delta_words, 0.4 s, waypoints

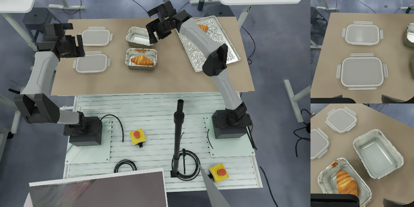R -8 816 749, -57 73 39, 69 17 70, 74. L -414 770 616, -1 71 70, 100 -1 3, 74. Camera 979, -1 92 40, 100 1 0

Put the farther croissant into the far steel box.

R right 45 down 24 away 48 tipnear 5 cw 24 tipleft 1 L tipaway 0
